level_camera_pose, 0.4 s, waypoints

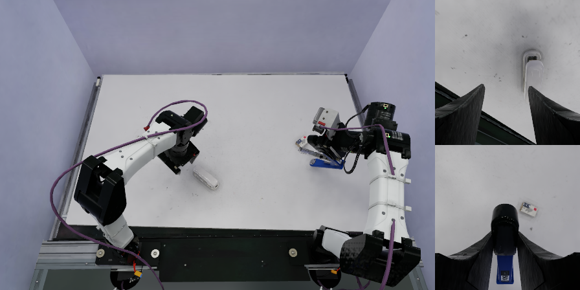R 297 716 429, -57 63 53, 50 -25 83, 30. L -126 840 419, -20 96 18, 69 1 72, 54. Camera 951, -1 86 51, 100 1 0
R574679357443563553550475583030 L468710355480596518569501572054

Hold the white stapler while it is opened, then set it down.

R569684359422538550554500584000 L468710355480596517569501572054
